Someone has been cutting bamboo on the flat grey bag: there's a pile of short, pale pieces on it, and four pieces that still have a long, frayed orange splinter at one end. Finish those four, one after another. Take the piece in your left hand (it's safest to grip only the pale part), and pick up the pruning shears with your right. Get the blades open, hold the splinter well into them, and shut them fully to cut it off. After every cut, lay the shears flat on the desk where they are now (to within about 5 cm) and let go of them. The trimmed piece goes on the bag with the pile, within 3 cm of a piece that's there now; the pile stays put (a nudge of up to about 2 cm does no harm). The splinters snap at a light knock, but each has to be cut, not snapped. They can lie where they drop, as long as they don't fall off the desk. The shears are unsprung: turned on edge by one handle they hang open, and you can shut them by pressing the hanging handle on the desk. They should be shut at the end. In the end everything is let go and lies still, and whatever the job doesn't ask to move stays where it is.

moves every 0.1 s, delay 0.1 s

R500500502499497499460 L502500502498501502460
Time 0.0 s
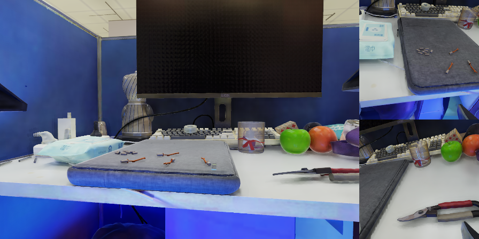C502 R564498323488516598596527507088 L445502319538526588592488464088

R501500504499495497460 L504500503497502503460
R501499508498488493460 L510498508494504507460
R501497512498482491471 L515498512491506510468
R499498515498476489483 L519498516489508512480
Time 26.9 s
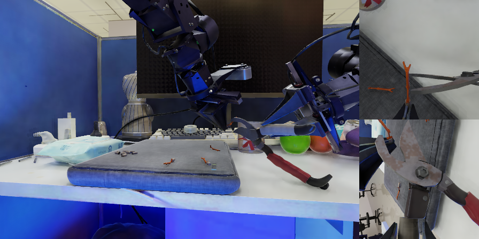C502 R538511349417549526551586503020 L524511368547578541553512416004

R500504500501499500490 L504504498499497503497
R500504499 L502505499499497503497
R500505498 L500506499499498503497
R500504499 L498506499
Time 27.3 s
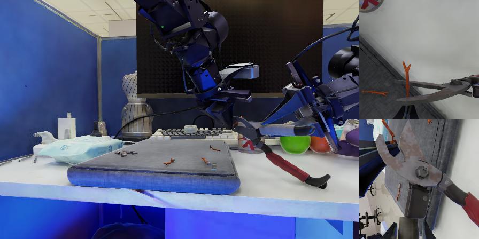C502 R538511350416548526551586505020 L527510367545579542555512418004

R501504499 L498506500
R501503499 L498506501
R501503499 L498505501
R501502499 L498505501
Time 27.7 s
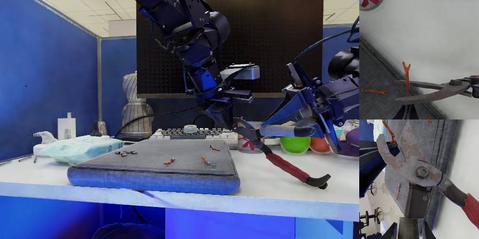C502 R538511350416548526550586506020 L527511367545579542556512418004

R501502499 L498504500
L499503500
hold
hold
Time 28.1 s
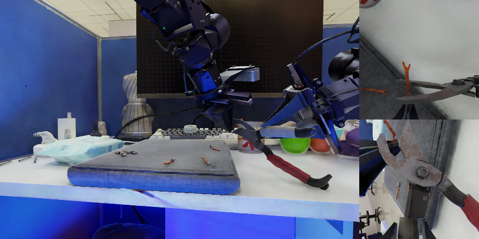C502 R538512349416548526551586505020 L526511367544580542556512418004

hold
hold
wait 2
R500501501504498502490
R501502501507496503490
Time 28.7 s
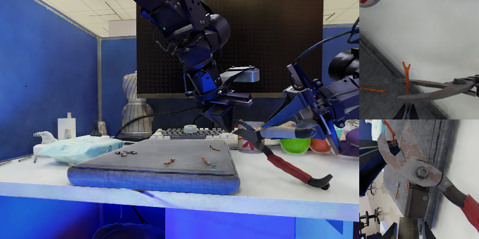C502 R538512349416548526551586506020 L526512367543580542556512418004

R500502502509495505490
R500501502509494505490
R500502503508495505490
R500502503508496504490
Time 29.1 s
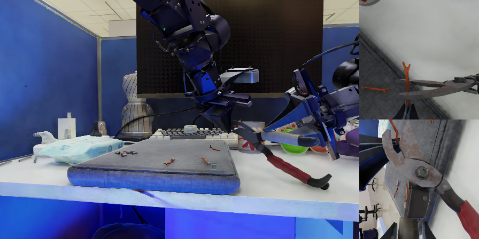C502 R539514350412541525546587516020 L526512368542580542556513419004

R501504504510495503490 L501499499
R503506505511495501490 L502499499
R504508507517494499490 L500500497
R505511509521493496490 L500501494
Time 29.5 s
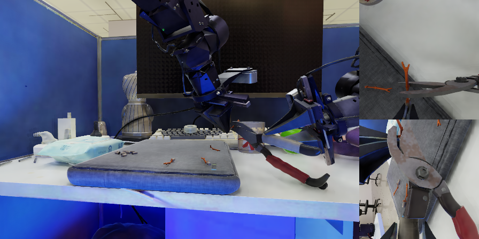C502 R539515350410535524541587527020 L525512368542580543557514419004

R505512511524493495490 L499502492
R504508510523494496490 L495498499
R502504508519496497490 L493495504503498499497
R501502506514497498490 L494495504
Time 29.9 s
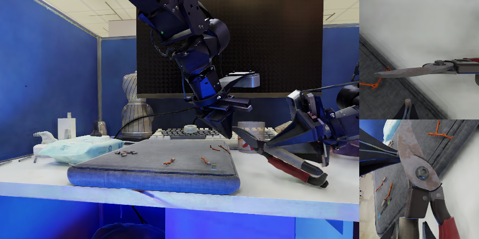C502 R541520354410534527543573553020 L526515364544581540555511417004

R500501503508498499490 L495495505
R500501502504499499490 L496494506
L496494506
L496494506
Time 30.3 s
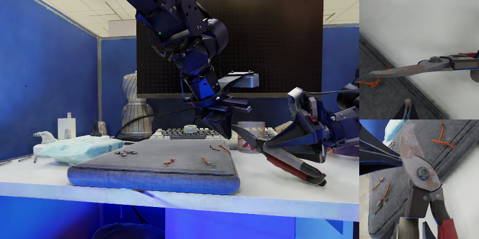C502 R541520355410533528543570558020 L525515364544580540555511417004

L496494506
L496495505
L498497503
L499498502
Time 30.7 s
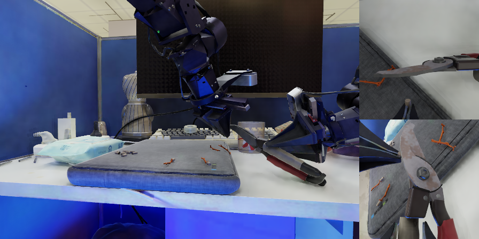C502 R541520355410533528543569558020 L525514365544580542556512418004

hold
hold
hold
R503502499500498498490 L496500499498499501497
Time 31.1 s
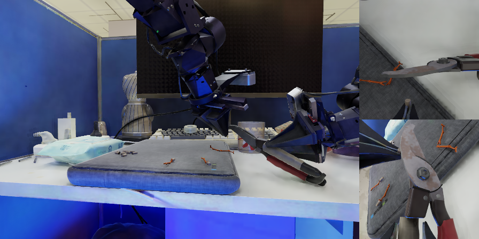C502 R541520355410533528543569559020 L524513366543580542556513418004

R506503499501497495490 L492500498496499503497
R512506495503493490490 L478501496492497506497
R516507492504489486490 L467504494489495508497
R519508489506485483490 L453505492486493510497
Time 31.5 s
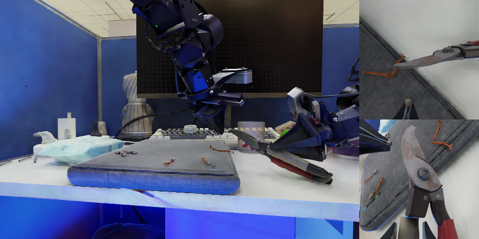C502 R545522356412540524546562564020 L520513365539583539558511419004

R519508487507483483490 L448504491485492511497
R519507486509482484490 L445505490485492511497
R520506487510482485490 L444507489485493511497
R520506488511482486490 L446508489484493511497
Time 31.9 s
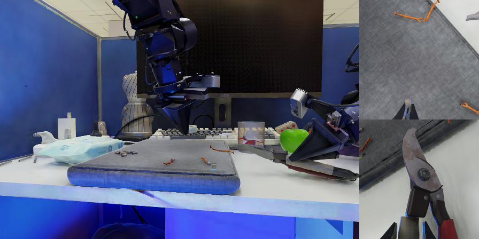C502 R553526353420558512543542580020 L501513364525593528565506424004

R520506489512482487490 L447509489484493511497
R518505489512483489490 L454511490485494510497
R516504490512484490490 L458514489485495510497
R515503492511485492490 L464515490486496510497
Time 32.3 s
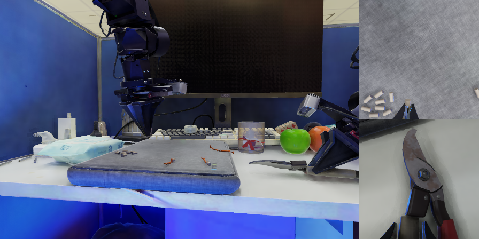C502 R561529351430571507527517595020 L481514363510599513573501431004

R515503492510487492490 L469515490487496510497
R513503492508489494490 L476515491489497508497
R512503492506491494490 L479515491490497507497
R510502492504493495490 L484515493493498504497
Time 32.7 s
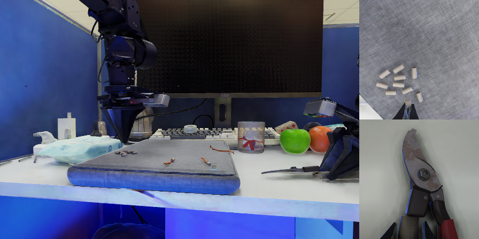C502 R566531350434575507512501599020 L472517361501600502576500435004

R509502492503494495490 L487517493495499503497
R508503493501496496490 L492515494496500502497
R507503493500498497490 L496511496
R506502493498499497490 L498507497
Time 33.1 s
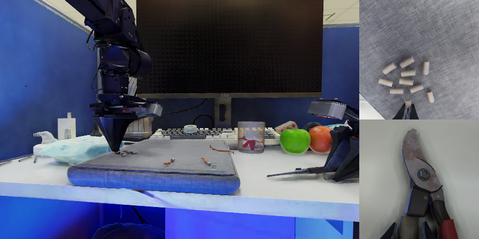C502 R567531350435576508506495600020 L469521361500600500577500436004

R505502493497500497490 L498507495
R505502493496501497514 L498506495498501501514
R505502493496501497508 L498506495497501501512
R504502493496501497506 L498504496498500501509
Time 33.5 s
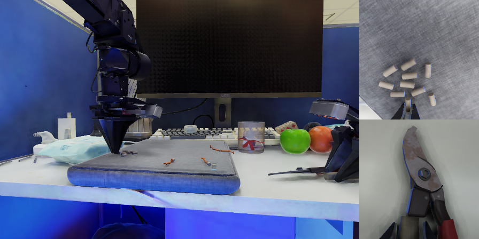C502 R568531350436576508505494600024 L469521361500600500577500436010

R500500495 L498503495
R498499497 L498504495
R498499497 L498502497
R499499498
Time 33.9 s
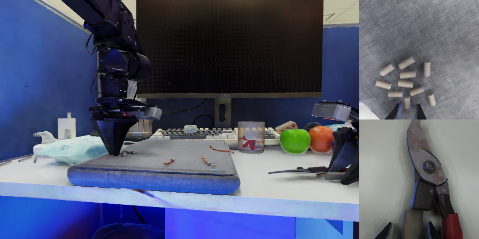C502 R569531349438578507505496600028 L468522360499600499577500436015

hold
hold
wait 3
R504494500 L503492499
R509487499 L507484498
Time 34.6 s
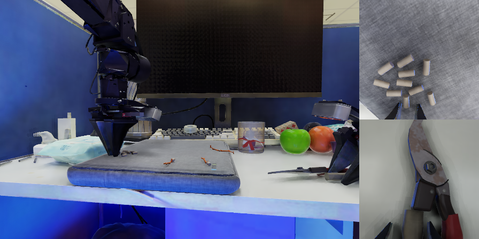C502 R568531348437578506506497600028 L468522360499600498577500436015

R515480498499501499500 L511482498501515501508
R518476498499501497500 L513486496501529502508
R512483498499500497500 L515489494501541503505
R506492498499500497500 L516490493501546504500
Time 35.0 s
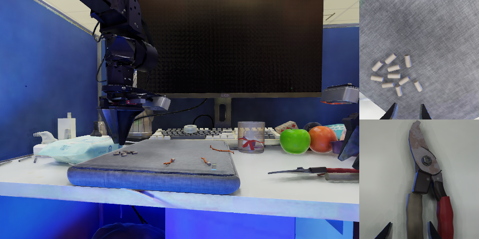C502 R573524348439579505508499600028 L472516359498600500561502421022

R503499499 L519491493501548504500
R502499501 L520492494501548504500
R501500502 L521494494501548503500
R501500502 L521496493501548504500
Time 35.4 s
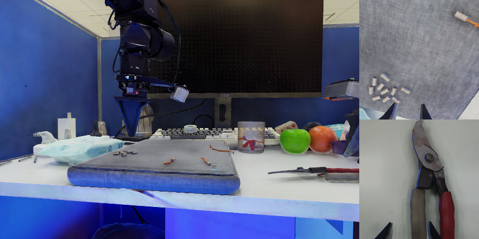C502 R574523347440580504508501600028 L478512356495600504507505400023

R502500502 L522497493501548504500
R502500502 L523497493501548504500
R501500502 L521498493501548503500
R501500502 L521500493501548504500
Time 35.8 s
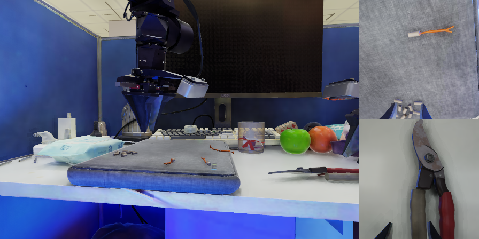C502 R574523347440580504508501600028 L486510354495599509450505414023

L520500495502548503500
L520499495502549503500
L517500496502548503500
L516500497502548502500
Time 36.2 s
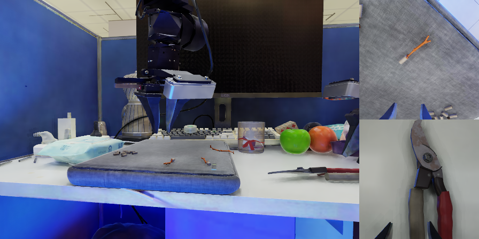C502 R574523347440580505508500600028 L493510352497599512410502457023

L512501498502544502500
L510502498502540502500
L508502498501533501500
L507502499501528500500
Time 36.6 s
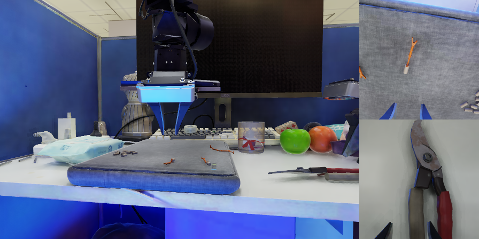C502 R574523347440580505508500600028 L496511352500599515401499512023

L505501499500519499500
L504500500500513499500
L503499500500507499500
L503499500500503499500
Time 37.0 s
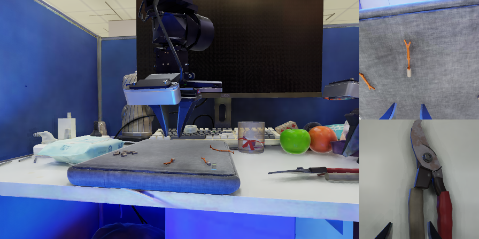C502 R574523348440580505508500600028 L497512352502599515404498529023

L502499500
L502499500
L502499500
L502499500
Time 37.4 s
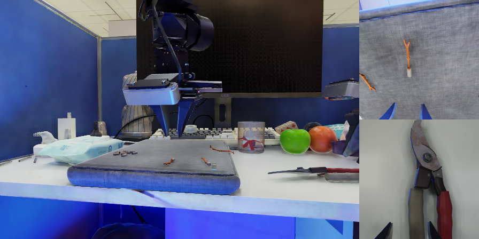C502 R574523348440580505508500600028 L497512352503599515405498531023

hold
hold
hold
R495504501500501500500 L501506499498500500500
R490507502500503500500 L500513498495500501500
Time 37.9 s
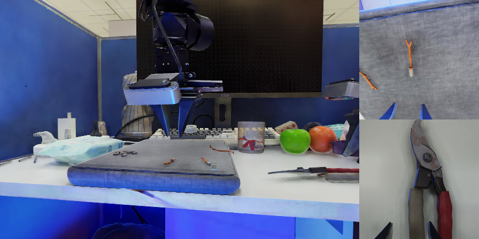C502 R574523348440580505508500600028 L498512352504599514405499531023

R485512502499504501500 L500521498492500503500
R483515504500505501500 L498528497490500504500
R486515503500503501500 L497526496493501503500
R489512504 L498522496496501502500
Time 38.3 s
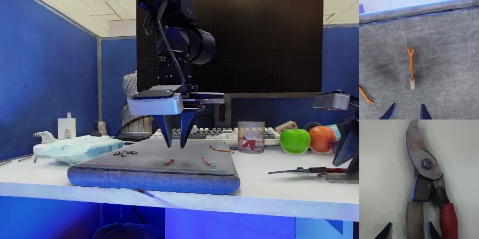C502 R569528348441581507511500599028 L498519351502600506405500531023

R493508502 L499516498
R494508500 L499513499
R496504500 L499509498
R497503500 L499507498
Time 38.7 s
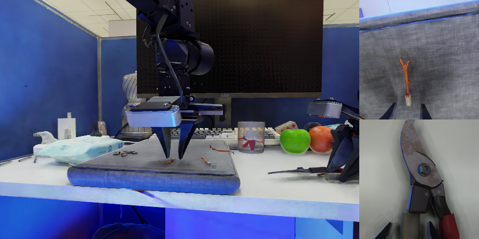C502 R568531349442581508512499599028 L498522352502600506405500531023

R497501499 L499506498
R497501499 L499506498
R497501499 L499506498
R497501499 L499504498
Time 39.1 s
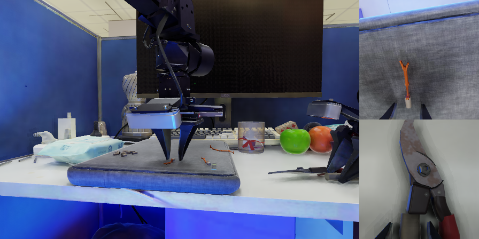C502 R568531349441581508512499599028 L498523352501600505405500531023

R497501499 L499502499
L499502499
L499502499
L499502499
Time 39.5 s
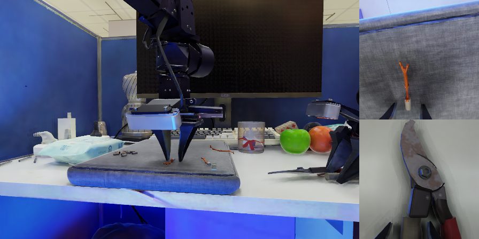C502 R567531349441580507512500599028 L498523352501600505405500531023

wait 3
R500500500500500500473 L500501499500500500477
R500500500500500500473 L500501499500500500477
R500500500499500500482 L502501498499500499489
R500500499499500500482 L503501498
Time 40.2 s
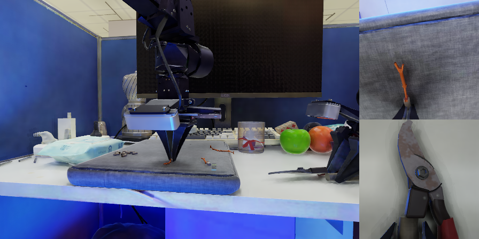C502 R567531349440580508512500599020 L497523352500600506405498531004

R500500499500500500482 L503501498
L503501498
R498496499498503500490 L503495499499498499497
R495491499497506499490 L504488499499496498497
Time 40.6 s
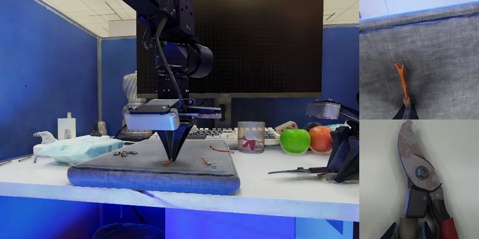C502 R567531349440580508513500599020 L497523352500600505405498531004

R490484499490512499490 L506484501498484495497
R486476501486516500490 L506481504498473492497
R483472503483519502490 L507483506496464490497
R482473503481520502490 L508483508496460489497
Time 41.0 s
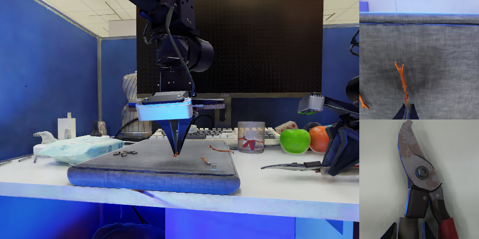C502 R563526348443582503529517594020 L499519352506600501400506504004

R482475502480521503490 L511484509496458489497
R482477501479521505490 L513485510496458489497
R483480501479521507490 L515486512496458488497
R481480501479522509490 L515488513496458488497
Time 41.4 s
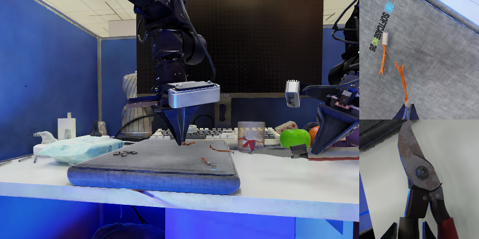C502 R558520348442581497548538579020 L501516354515599501410515460004

R480480502481522510490 L517489514497457488497
R479480503481522512490 L517489515497457488497
R479481504482523513490 L517489516497457487497
R480482504483523513490 L518487516497458487497
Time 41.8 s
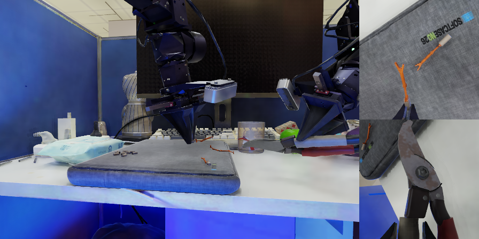C502 R552516347434575493562559551020 L505516357524597506444519420004

R479482504485524514490 L519486517498458486497
R479482506487525515490 L519487516498458486497
R479481508490526515490 L518488516498458487497
R479482509492526515490 L517487517499458488497
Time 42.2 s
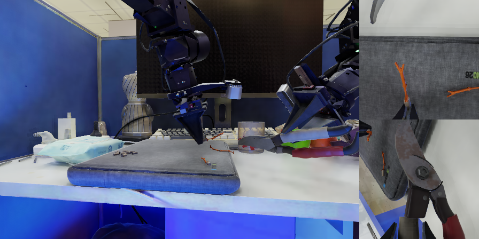C502 R546514347424566499564574517020 L511517361530594515493517402004

R479484509496525512490 L515488516499461489497
R478485510501523510490 L513490514499465490497
R485488511507514510490 L511492513500472491497
R492491512512506509490 L510492513501477492497
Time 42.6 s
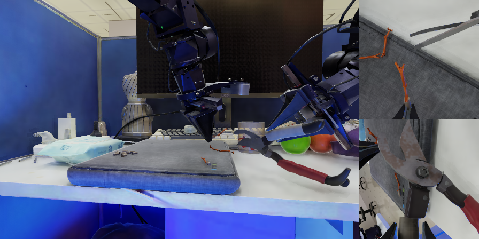C502 R539513346421559517559580492020 L516516364530592524538512408004

R498492510512501508490 L511492513502486495497
R498490508511498507490 L512492512503493497497
R498488506508497505490 L508492508503497498497
R497489505507497504490 L504491505503498499497
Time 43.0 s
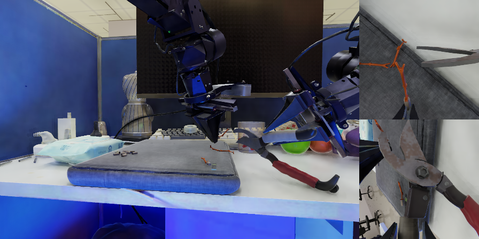C502 R539514348420554525555584495020 L519517367530591528552509415004

R497489505506497504490 L503490505503499498497
R497489505506498504490 L503490505503499498497
R497489505506498503490 L502491505503499498497
R497489505506498503490 L502491505503499499497
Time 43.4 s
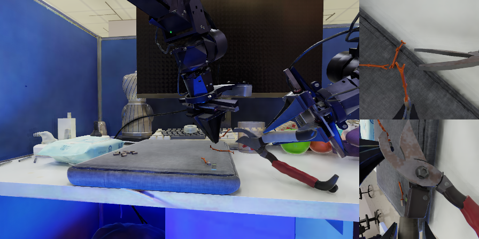C502 R539514348419553525554584496020 L519517367530591528552509415004

R498490503504498503490 L502491505503499499497
R499492503503499502490 L502493503
R499495502 L501497501
R500498501 L501497501
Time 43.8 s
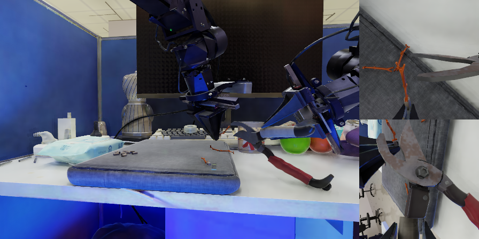C502 R538512349417551525552585500020 L520516368530591530553510416004

R500499500 L500498501
L500498501
L500498500
L500498500
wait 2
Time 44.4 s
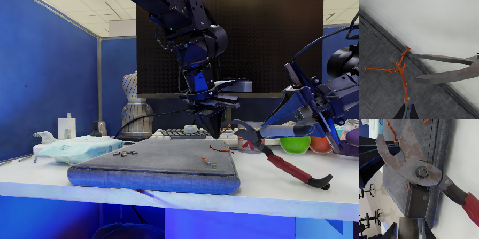C502 R538511349417550526552585501020 L520515368530590531553511416004

hold
R500500500500499500490 L504498500501501500497
R500501500501499501490 L508497501501501501497
L511496500501502502497
R501503500502499501490 L510503496499502504497
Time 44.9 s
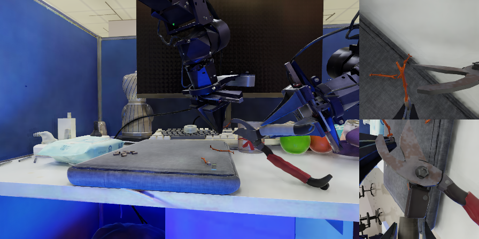C502 R538511349417550525552586501020 L522512369532589533553513416004

R501503500 L506506494498502505497
R501503500 L504505494499501504497
R501503500 L501505495499501503497
R501504500 L501506497
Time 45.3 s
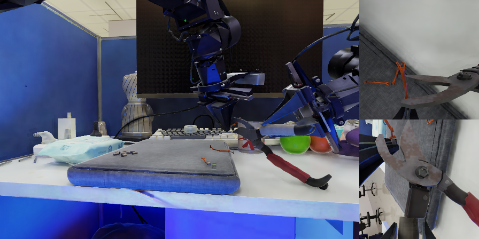C502 R538511349416548526551586503020 L526511367529590533551514415004

R501503500 L500506498
R501502500 L499507499
L499506499
L499507499
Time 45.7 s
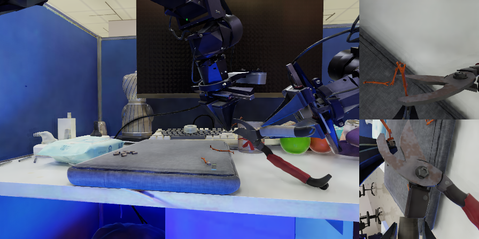C502 R538512349416548526551586504020 L526511367529590533550514415004

L499507499
L499505499
L500503499
hold
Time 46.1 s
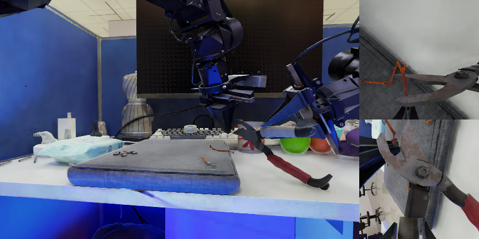C502 R538512349416548525551586503020 L526512367529590532550514415004

hold
hold
hold
R500502501504498501490
R501503501507496503490
